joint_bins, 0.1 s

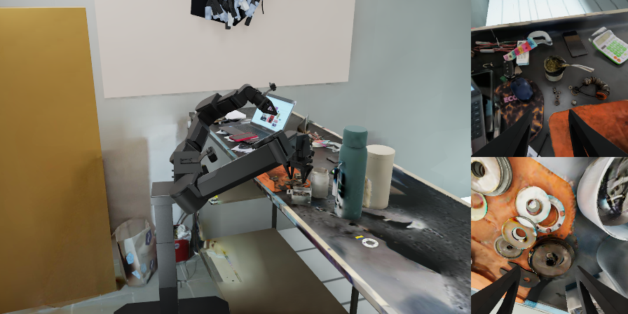R joints -126 24 112 -91 -124 -18 84, 558 -91 43, 0 0 -100, 65 -76 0, 61. L joints 137 -59 -95 108 93 48 -81, 544 318 224, 77 0 -64, 0 -100 0, 40. Torso joints 120. Base. Camera 76 -1732 756, 13 93 -34, 99 -13 0

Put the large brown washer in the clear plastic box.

129 128 128 127 128 127 127 160 128 128 128 128 128 128 128 101 128 128 128 128
